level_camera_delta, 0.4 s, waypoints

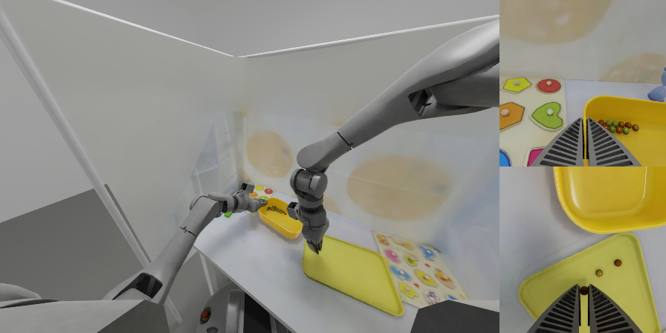R 266 544 340, 30 95 1, 72 -23 66, 11. L 88 539 604, 66 49 57, 71 -17 -68, 4. Base. Camera 592, 0 46 89, 100 0 0

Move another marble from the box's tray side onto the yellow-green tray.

R501508496499500500496 L500500500500500500496 B500500500
